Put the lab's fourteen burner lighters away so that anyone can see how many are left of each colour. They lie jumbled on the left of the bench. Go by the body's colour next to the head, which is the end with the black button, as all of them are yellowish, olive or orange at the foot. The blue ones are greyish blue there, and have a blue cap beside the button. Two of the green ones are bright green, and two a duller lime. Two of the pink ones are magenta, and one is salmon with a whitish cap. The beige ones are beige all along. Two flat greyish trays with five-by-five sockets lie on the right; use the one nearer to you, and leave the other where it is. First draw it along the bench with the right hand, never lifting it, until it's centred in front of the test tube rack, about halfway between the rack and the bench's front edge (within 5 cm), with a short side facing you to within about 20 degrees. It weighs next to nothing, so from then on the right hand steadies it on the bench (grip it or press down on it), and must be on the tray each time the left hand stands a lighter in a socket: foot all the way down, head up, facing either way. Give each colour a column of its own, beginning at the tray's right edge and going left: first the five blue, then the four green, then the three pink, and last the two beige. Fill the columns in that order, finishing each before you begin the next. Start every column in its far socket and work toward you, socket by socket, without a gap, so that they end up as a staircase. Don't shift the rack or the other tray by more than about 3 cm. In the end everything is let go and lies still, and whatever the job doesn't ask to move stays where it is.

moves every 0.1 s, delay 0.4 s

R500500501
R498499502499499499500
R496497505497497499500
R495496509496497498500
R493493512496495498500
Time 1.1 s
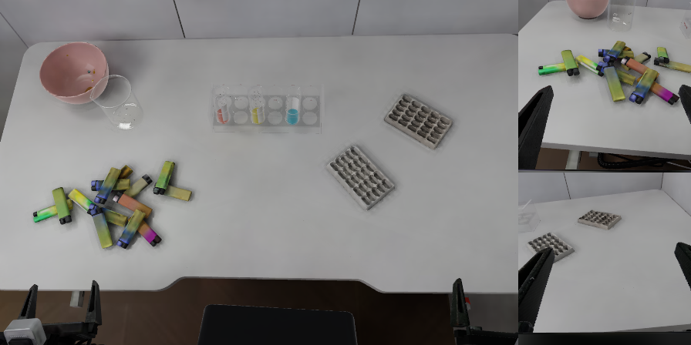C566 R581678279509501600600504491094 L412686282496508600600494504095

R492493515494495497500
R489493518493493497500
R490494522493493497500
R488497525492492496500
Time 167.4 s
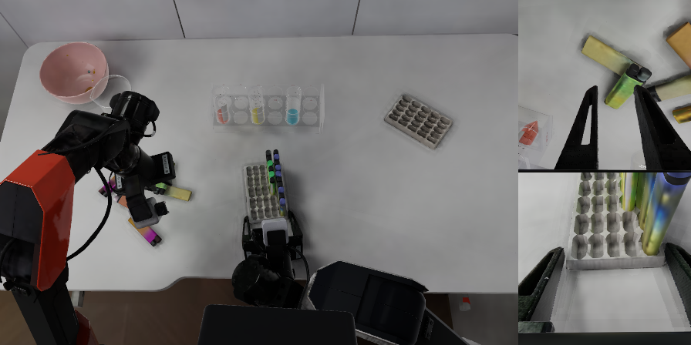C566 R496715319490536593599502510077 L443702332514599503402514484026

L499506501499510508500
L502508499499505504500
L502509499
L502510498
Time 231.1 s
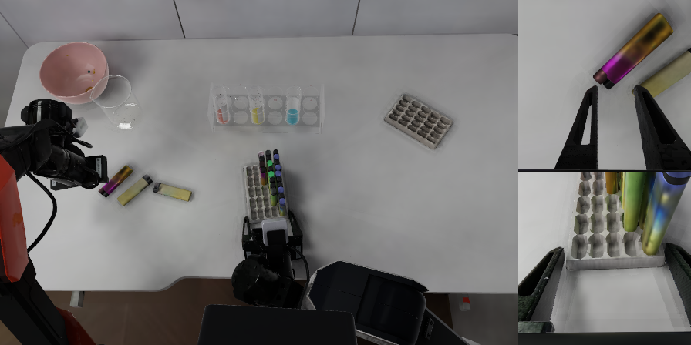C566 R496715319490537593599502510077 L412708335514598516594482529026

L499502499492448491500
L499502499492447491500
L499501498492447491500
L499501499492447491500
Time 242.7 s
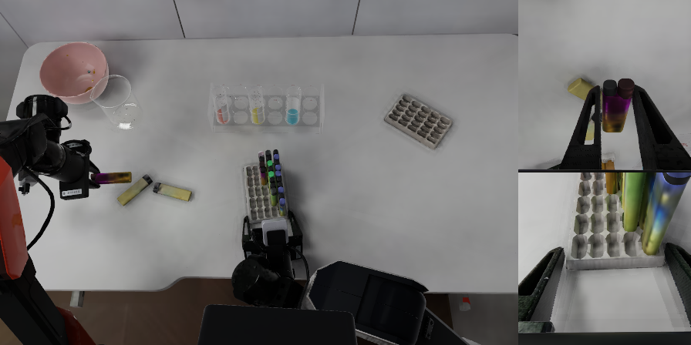C566 R496715319490537593599501510077 L412705337515598515523482596022

L522488497510517498490
L525487497511517498490
L526486497511517497490
L526486497511517498490
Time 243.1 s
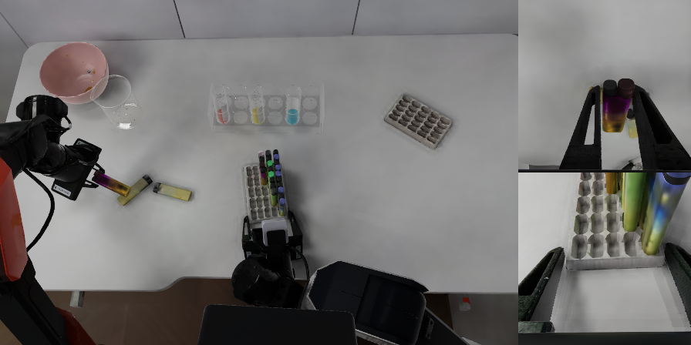C566 R496715319490537593599501510077 L414705337519596518548475584022

L525487497512517498490
L525488497512517498490
L524488496511517498490
L524489496511517498490
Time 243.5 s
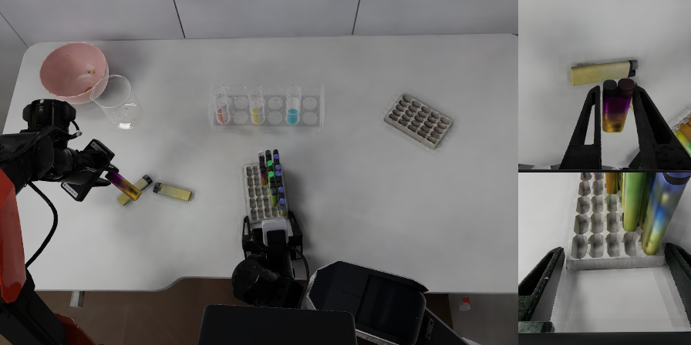C566 R496715319490537593599501510077 L424700336528592528566461563022

L523490496511516498490
L523491496511516499490
L523491496512516499490
L524492496512516499490
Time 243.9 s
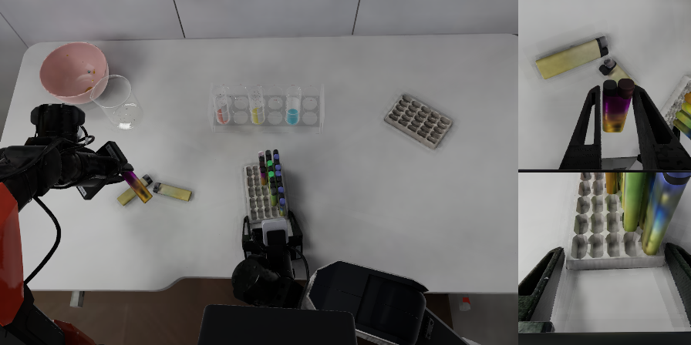C566 R496715319490537593599501510077 L431696335536587534576452543022

L523493496512517499490
L524494496512517499490
L523495496512516499490
L523496495512516499490
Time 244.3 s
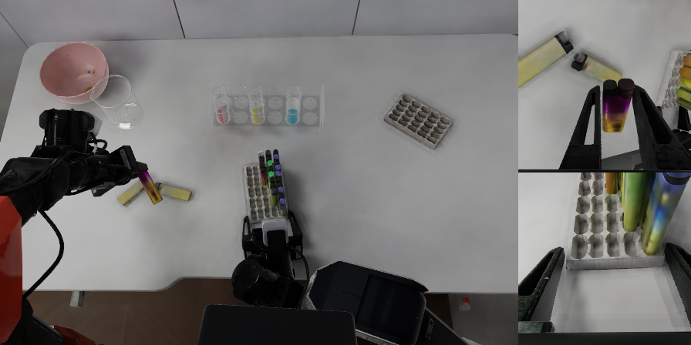C566 R496715319490537593599501510077 L440693335546580539583446513022

L523497495512516499490
L524498495512516499490
L524498495512516499490
L523499495512516499490
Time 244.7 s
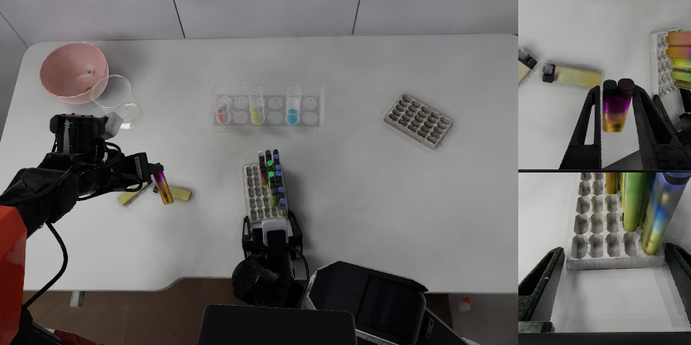C566 R496715319490537593599501510077 L448691334556572541582445485022

L523500495512515499490
L523501495513515498490
L523502494513516499490
L523504494512515499490
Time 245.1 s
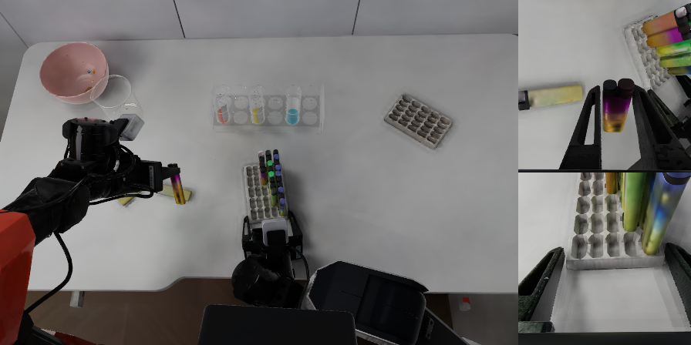C566 R496715319490537593599501510077 L456689333565564541576450459022

L523505495512515499490
L523507495512515499490
L523508495512514499490
L523509495513514499490
